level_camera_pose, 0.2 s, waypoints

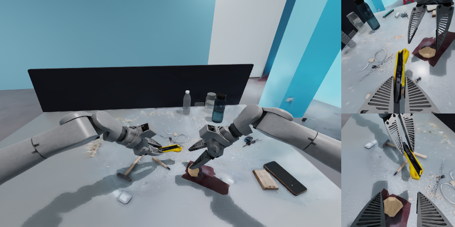R 97 522 460, -59 79 16, 6 -15 99, 87. L -57 502 494, 53 75 41, 29 30 -91, 27. Base. Camera 607, 0 51 86, 100 1 0
R524631365441579516506485599087 L486625374553575541529530409027 B500500500

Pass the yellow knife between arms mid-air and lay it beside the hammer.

R527635363439579512508492599087 L481626373550575544537528411000
